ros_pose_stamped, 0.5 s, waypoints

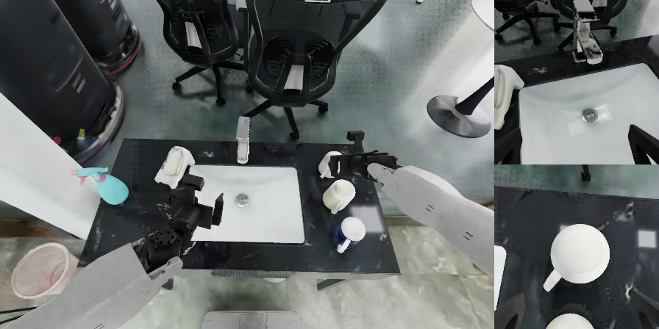R 603 -283 125, 58 6 -81, 9 -100 -1, 89. L 441 158 219, 84 -24 -49, -27 -96 1, 88. Base. Head 0 58. Camera 158 59 819, 53 -2 -85, 0 -100 2
right_pose: {position: {x: 0.6029, y: -0.2830, z: 0.1252}, orientation: {x: -0.952, y: -0.041, z: -0.304, w: 0.017}}
right_gripper: {position: 0.0888}
left_pose: {position: {x: 0.4410, y: 0.1580, z: 0.2186}, orientation: {x: 0.857, y: -0.115, z: 0.497, w: 0.073}}
left_gripper: {position: 0.0880}
base: {forward: 0.0000, left: 0.0000, turn_left: 0.000}
head: {pan: 0.000, tilt: 1.019}

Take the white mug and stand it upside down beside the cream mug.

right_pose: {position: {x: 0.5725, y: -0.2886, z: 0.1647}, orientation: {x: -0.952, y: -0.043, z: -0.303, w: 0.016}}
right_gripper: {position: 0.0900}
left_pose: {position: {x: 0.4410, y: 0.1580, z: 0.2187}, orientation: {x: 0.857, y: -0.114, z: 0.497, w: 0.073}}
left_gripper: {position: 0.0900}
